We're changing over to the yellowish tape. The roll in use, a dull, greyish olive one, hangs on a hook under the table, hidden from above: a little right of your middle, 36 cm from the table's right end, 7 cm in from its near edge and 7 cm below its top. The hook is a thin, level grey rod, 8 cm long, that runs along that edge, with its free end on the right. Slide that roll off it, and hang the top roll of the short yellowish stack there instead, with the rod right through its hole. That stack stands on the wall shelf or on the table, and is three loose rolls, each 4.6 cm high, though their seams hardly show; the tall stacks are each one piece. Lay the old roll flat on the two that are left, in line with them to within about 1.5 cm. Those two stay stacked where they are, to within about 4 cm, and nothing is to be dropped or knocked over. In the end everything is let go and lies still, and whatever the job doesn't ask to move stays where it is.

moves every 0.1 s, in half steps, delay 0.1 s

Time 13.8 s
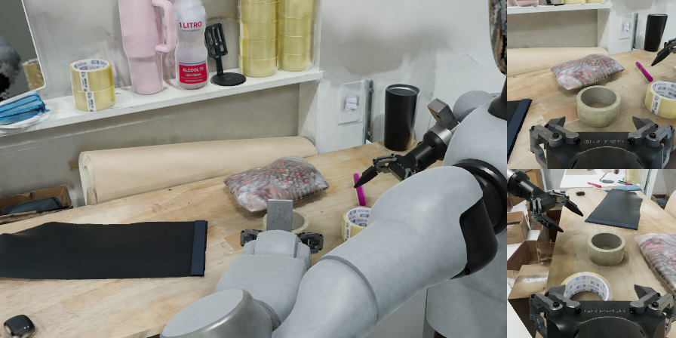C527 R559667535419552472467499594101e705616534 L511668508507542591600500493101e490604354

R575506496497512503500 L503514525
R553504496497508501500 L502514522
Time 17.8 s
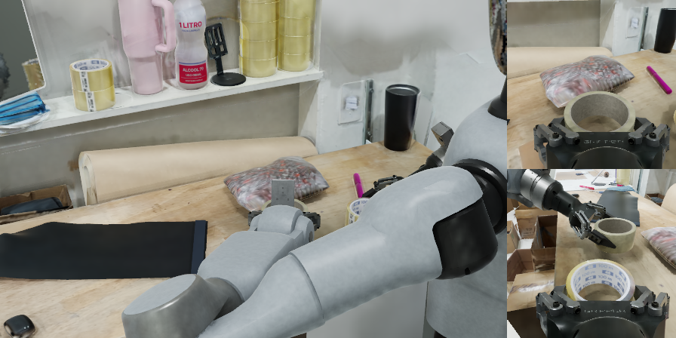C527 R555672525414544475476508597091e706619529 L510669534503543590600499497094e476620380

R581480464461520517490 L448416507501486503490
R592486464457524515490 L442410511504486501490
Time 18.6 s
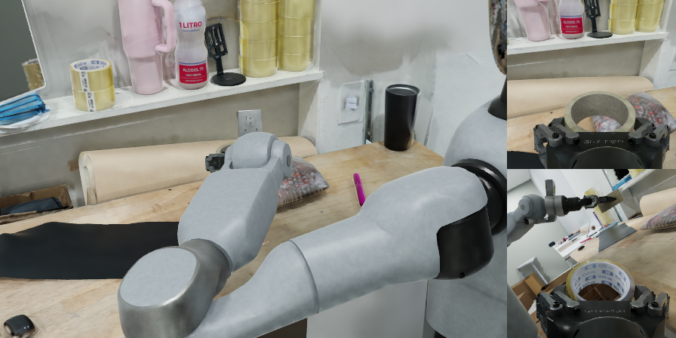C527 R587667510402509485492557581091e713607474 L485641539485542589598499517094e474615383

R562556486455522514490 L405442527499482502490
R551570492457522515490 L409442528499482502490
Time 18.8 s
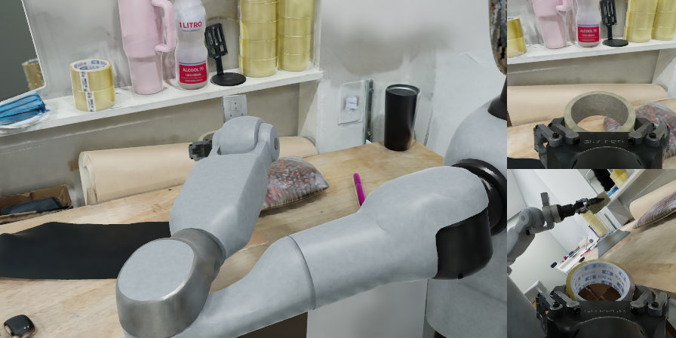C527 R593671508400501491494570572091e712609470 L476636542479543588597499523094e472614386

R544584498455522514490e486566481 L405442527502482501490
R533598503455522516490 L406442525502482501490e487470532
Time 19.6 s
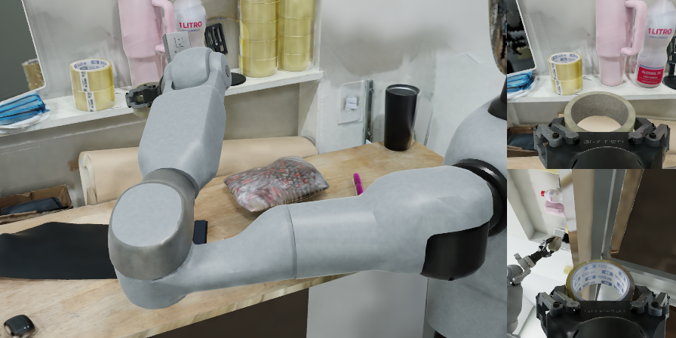C527 R599704518406482529489596525091e701641465 L442613552460542581589499545094e468603403

R420516586493524508490e462564504 L405444522499482502490
R415496587498522506490 L425460515500484500490
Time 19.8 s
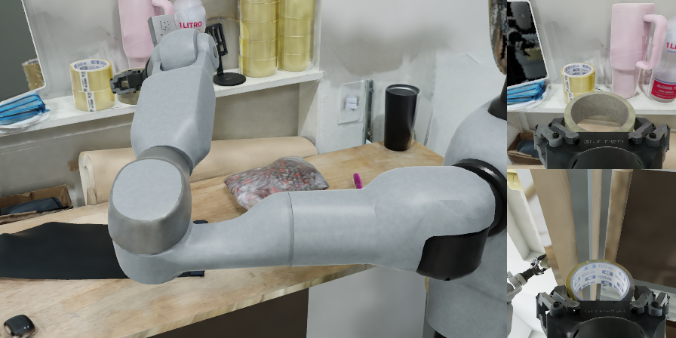C527 R591707528410481538489597523091e696648464 L433607555455542579587500550094e467599407

R416490585498522506490 L440470510500488500490
R436488563500516506490 L468484504e502460505
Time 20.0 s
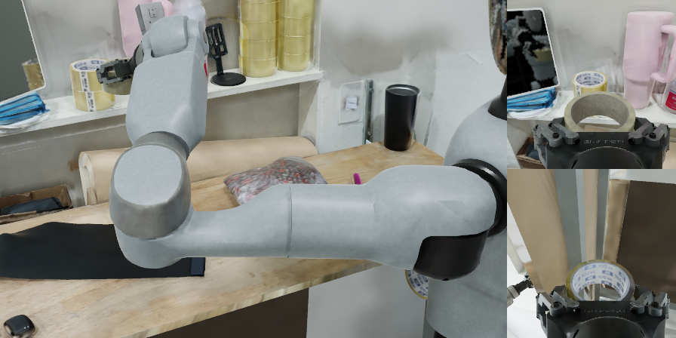C527 R583707537413480546490597523091e692654464 L428605556452543577585500553094e467596410

R454490544500510506490e484532524 L483492500e503456493
R479500520e501514524 L489498496
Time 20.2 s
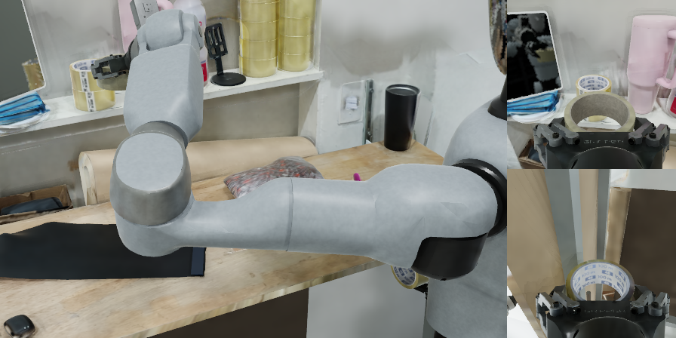C527 R579705542416478550489597523091e689657465 L427603557452542577585500553094e468593410

R489500500 L493500497
R498502495 L494498498
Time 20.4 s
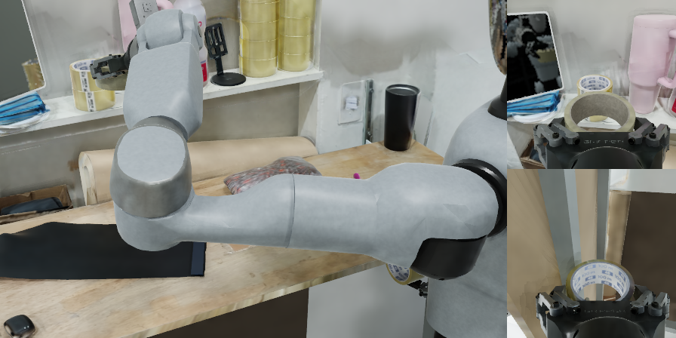C527 R577705542416478550488597523091e689658467 L426604556452542577584500554094e468592410

L494498498
L494498498
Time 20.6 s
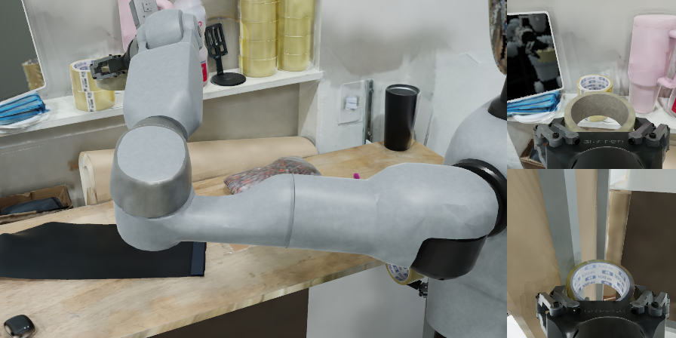C527 R577705542416478550488597523091e689658467 L426604556452542576584500554094e468592410

L496498499
hold
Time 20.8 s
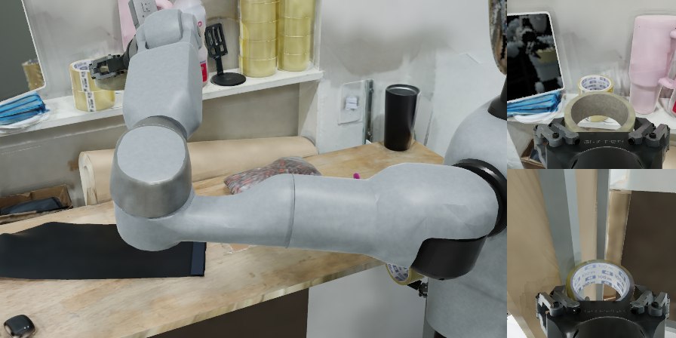C527 R577705542416478550488597523091e689658467 L426603556451542576584500554094e468592410

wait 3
R483500493 L487496521
R465502484 L475492540
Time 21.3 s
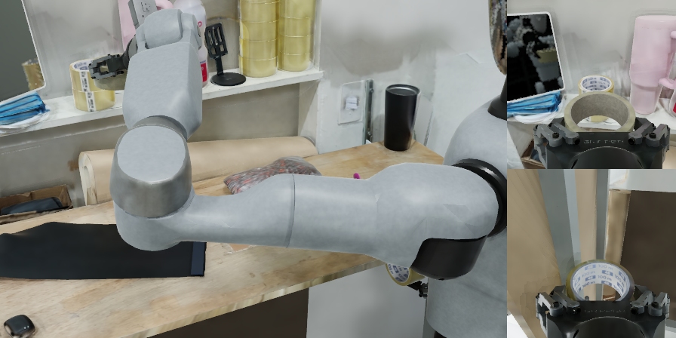C527 R576706542416479550489597523091e689658466 L425603558451542576584500554094e468591412

R451498478 L459488565
R447496476e491516516 L442486580e511462584
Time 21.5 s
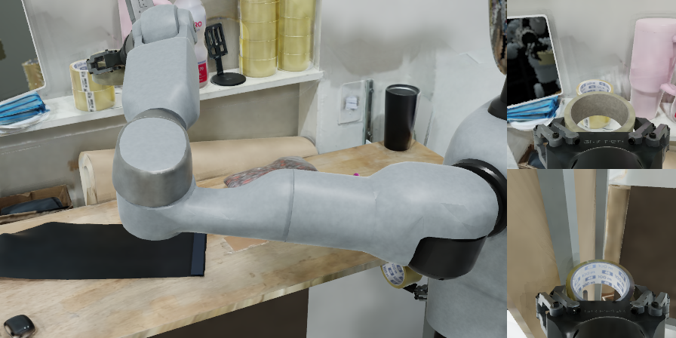C527 R572706539416479550489597523091e688660466 L422602564452542577585500553094e468589418

R447496476e493516523 L432490589e519458598
R447496472 L422492587
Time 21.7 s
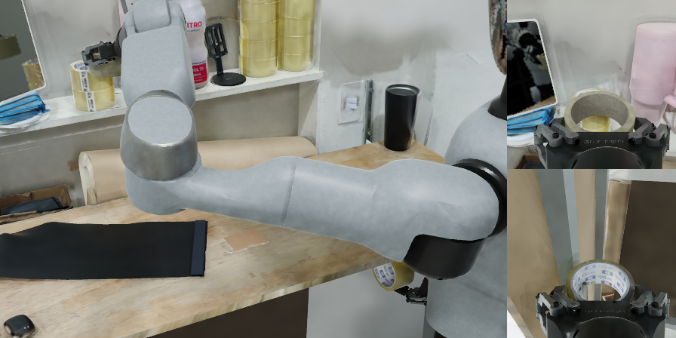C527 R567706537416479550489597523091e687661467 L417600575452542577585500552094e470586428

R455498482 L423500583
R463500491 L426504578
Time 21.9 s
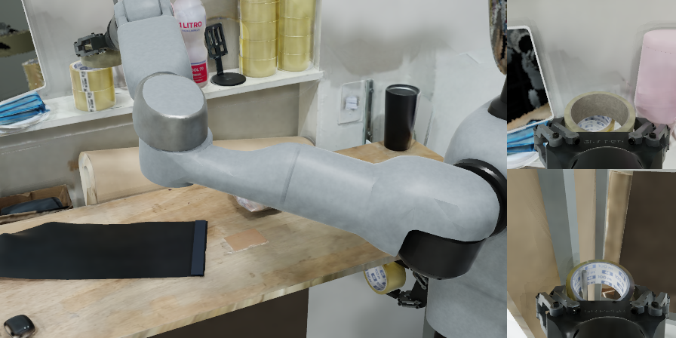C527 R562706534416479550489597523091e685663468 L411600585452542577585500552094e473584440

R477504504e497516533 L445518547
R487508510e504514543 L460530518501494498490
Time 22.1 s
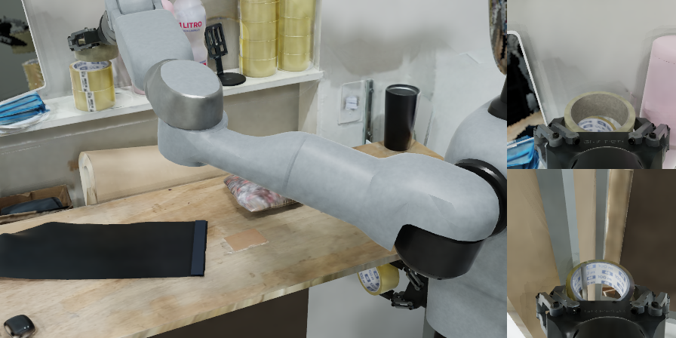C527 R559706535417478551488597523091e685664470 L406601591452542577585500553094e477583449

R493508506503498499514 L478530502
R496504500500500500512 L499524504e504492501
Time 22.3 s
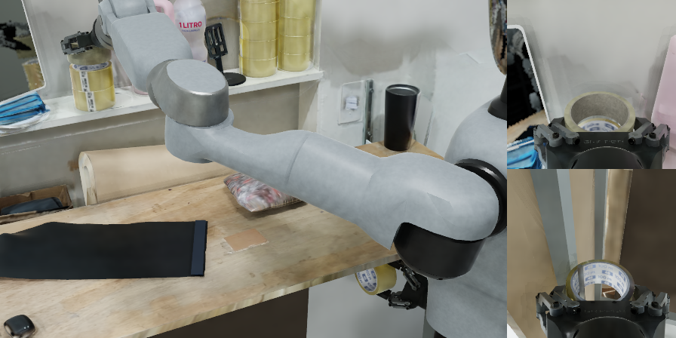C527 R559707536416478550489597523092e685665473 L403604591451542576584499555094e477584451

R498502499500500500510 L503510503500502500514e503484499
Re506502522 L504504501497502501509
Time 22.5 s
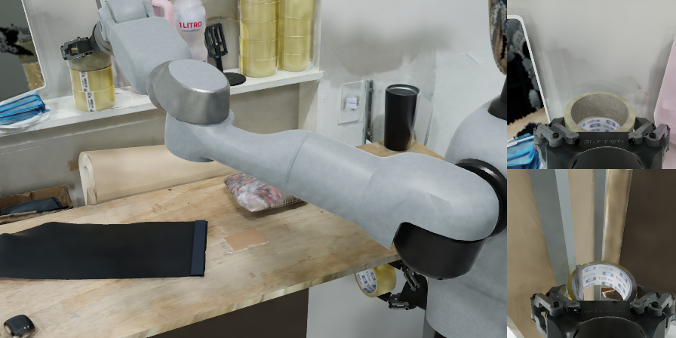C527 R559707536416478550489597523102e685665474 L402605591451542576584499554097e478583451

Re506502522 L506502502500500500507
L506504502
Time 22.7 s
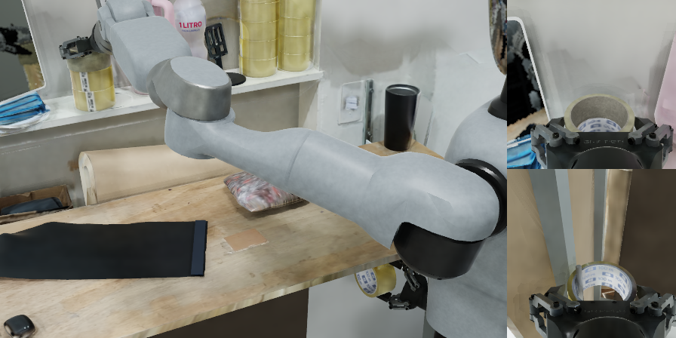C527 R559707535416478550489597524102e685665475 L402605591450542576584500555101e478583451

L507506503
L507506503
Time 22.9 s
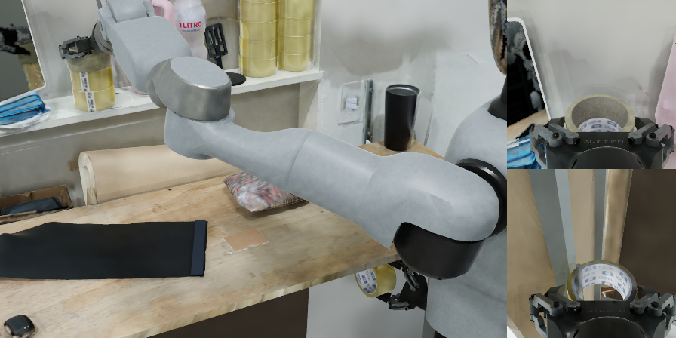C527 R558707535416478550489597523102e685665475 L402605591450542576584500555101e478583451

L506504502
L504502501
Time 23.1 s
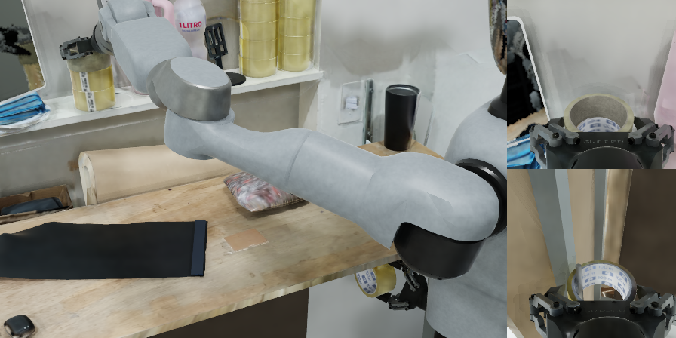C527 R558707536416478550489597523102e685665475 L403605591451542576584499554101e478583451

hold
hold
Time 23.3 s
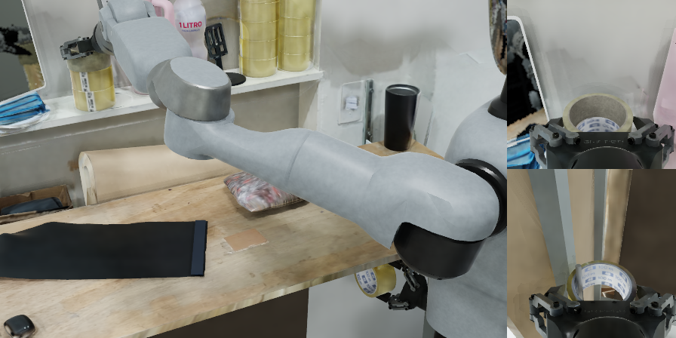C527 R559707536416478550489597523102e685665475 L403605591451542576584499554101e478583451

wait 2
R516504491 L509492484
R532508480 L519484469
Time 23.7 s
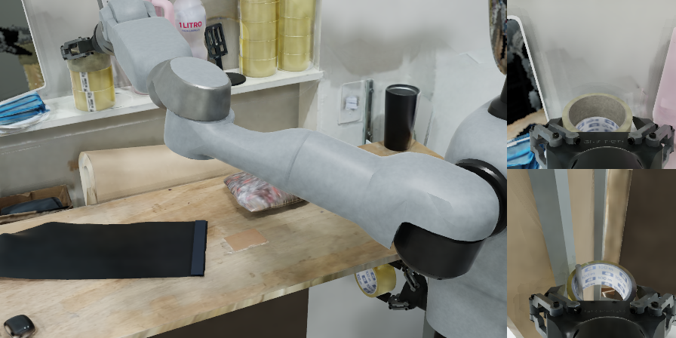C527 R559706535416477550488596524102e686665475 L403606590451542576584499555101e477583449

R557520467 L538464448
R573524458 L555456438
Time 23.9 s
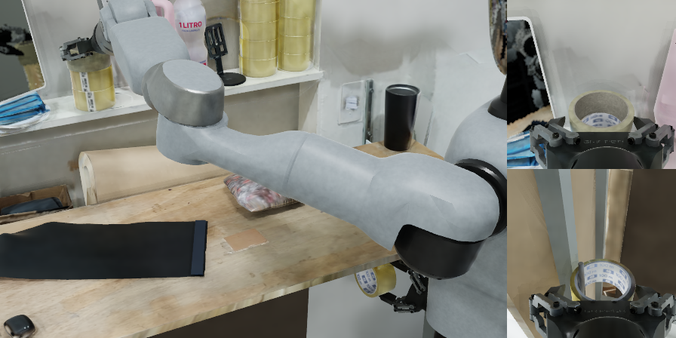C527 R566708531416477550487596524102e688662473 L406602582450542575583499556101e474581439

R576528455 L560454436
R573526458 L563458441e492466419
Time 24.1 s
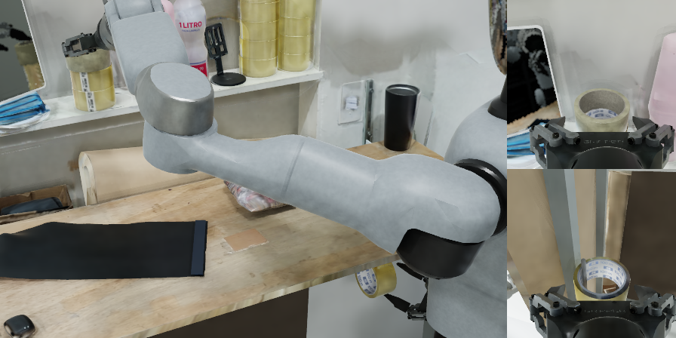C527 R574710526416477550488596524102e691659472 L411597575450542576583499555101e472579430

R555520470 L549468457e501462440
R541516480 L532476468
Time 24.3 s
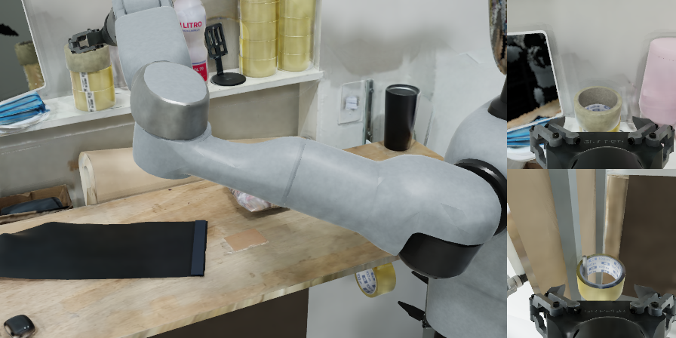C527 R578712523416478550488596523102e692658471 L415594571451542576584499555101e472577426

R521508491e509492506 L515496484
R510506497e505496509 L504500495
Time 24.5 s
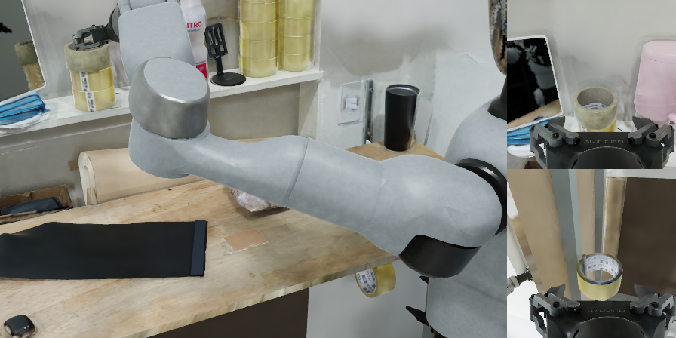C527 R581713523416478550489597524102e692657471 L417593569451542576584499554101e472575423

R501500498
hold
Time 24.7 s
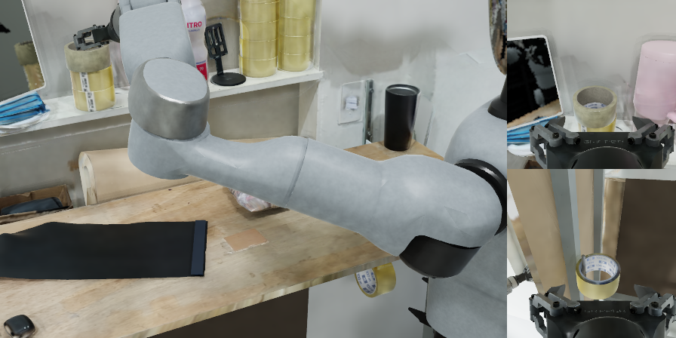C527 R581713522416478550489597523102e693656471 L417593569451542576584499554101e472575423

hold
hold
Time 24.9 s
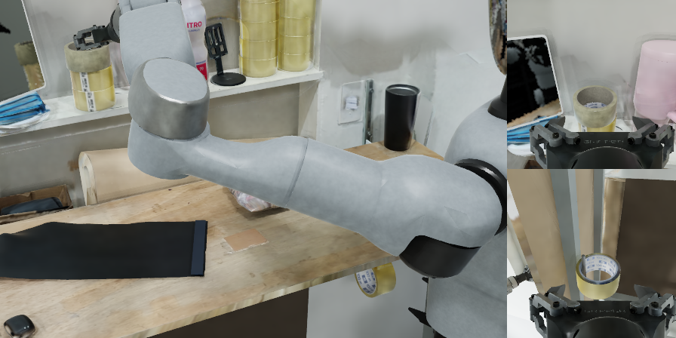C527 R581713522416478550489597524102e693656471 L417594569451542576584499554101e472575423

hold
hold
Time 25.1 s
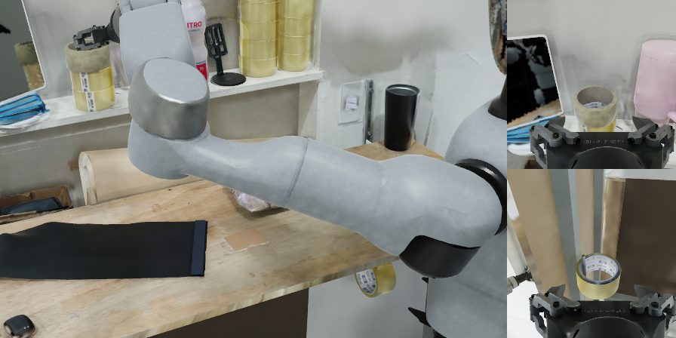C527 R581713522416478550489597524102e693656471 L417594569451542576584499554101e472575423

hold
hold
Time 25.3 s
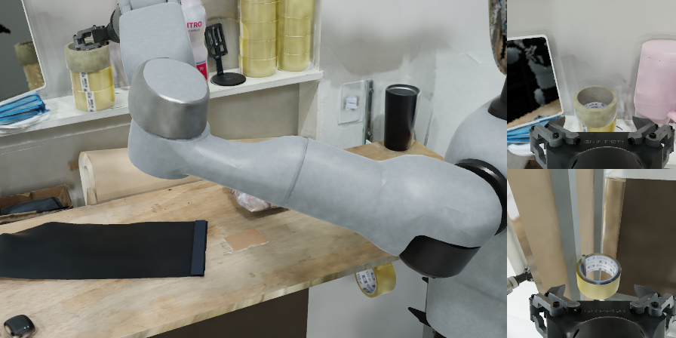C527 R581712522416478550489597524102e693656471 L417594569451542576584499554101e472575423

hold
hold
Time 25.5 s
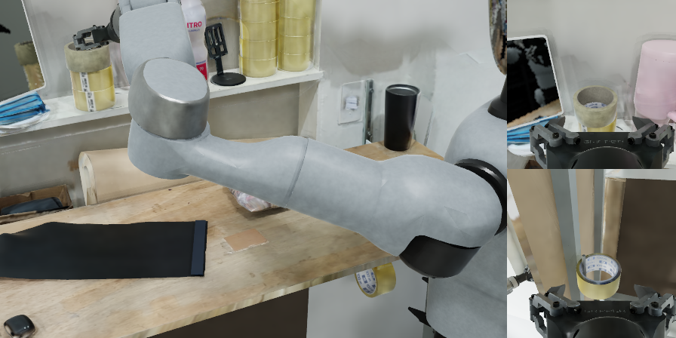C527 R581712522416478550489597524102e693656471 L417593569451542576584499554101e472575423

hold
hold
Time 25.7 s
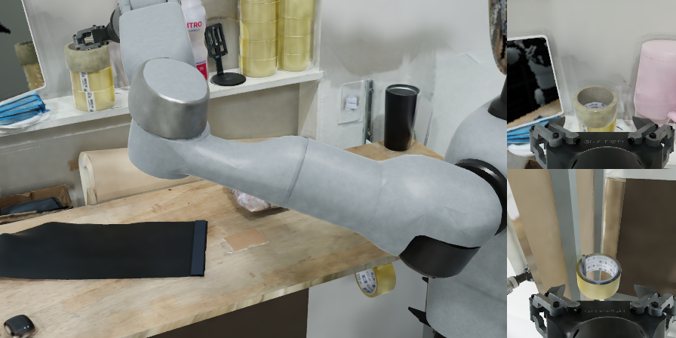C527 R581712522416478550489597524102e693656471 L417593569451542576584499554101e472575423

hold
hold
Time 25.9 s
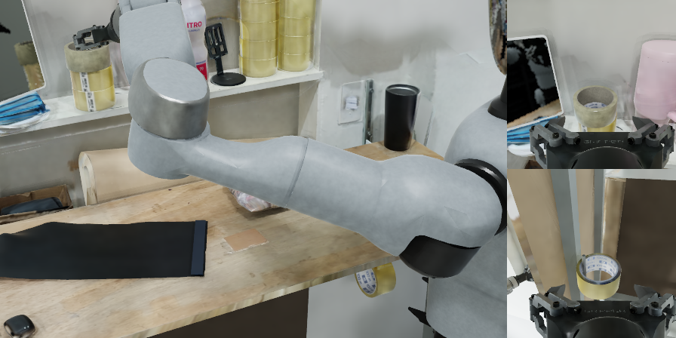C527 R581712522416478550489597524102e693656471 L417593569451542576584499554101e472575423

done
